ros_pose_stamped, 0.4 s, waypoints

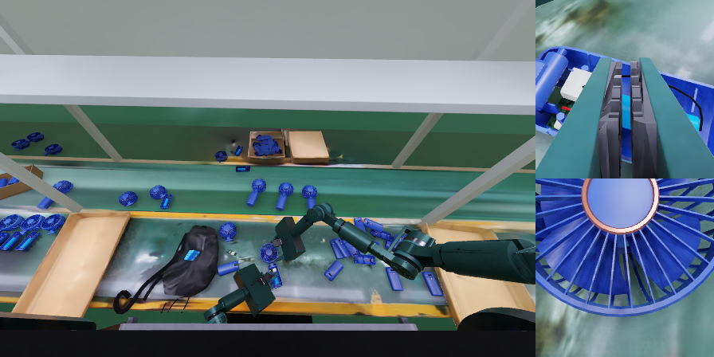R 340 -36 49, -11 42 -90, 96 27 0, 76. L 237 -25 36, 45 -65 -61, -82 -57 0, 4. Base. Camera 60 0 893, 64 0 -77, 0 -100 0
right_pose: {position: {x: 0.3398, y: -0.0364, z: 0.0490}, orientation: {x: -0.590, y: -0.775, z: -0.138, w: 0.177}}
right_gripper: {position: 0.0760}
left_pose: {position: {x: 0.2374, y: -0.0249, z: 0.0363}, orientation: {x: 0.796, y: -0.416, z: 0.391, w: 0.203}}
left_gripper: {position: 0.0044}
base: {forward: 0.0000, left: 0.0000, turn_left: 0.000}

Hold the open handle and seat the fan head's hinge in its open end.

right_pose: {position: {x: 0.3397, y: -0.0364, z: 0.0486}, orientation: {x: -0.590, y: -0.775, z: -0.138, w: 0.177}}
right_gripper: {position: 0.0800}
left_pose: {position: {x: 0.2374, y: -0.0248, z: 0.0363}, orientation: {x: 0.796, y: -0.415, z: 0.392, w: 0.203}}
left_gripper: {position: 0.0035}
base: {forward: -0.0001, left: -0.0001, turn_left: -0.001}
